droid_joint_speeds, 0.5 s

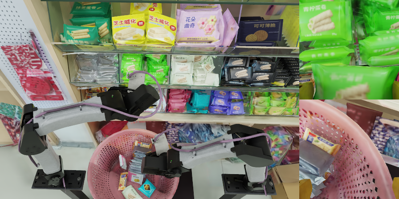R joints 90 110 67 -35 44 63, 118 -29 59, 70 15 -69, 32 -94 12, 80. L joints -69 96 92 -45 -56 -42, 269 69 300, 91 -6 -42, -7 -100 -2, 75. Camera -263 14 954, 59 1 -81, 2 -100 0

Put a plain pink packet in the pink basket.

[-0.43, -0.24, -0.57, 1.22, 0.49, -0.64, 0.05, -0.01, 0.01, 0.01, -0.03, 0.00, -0.03, 0.24]
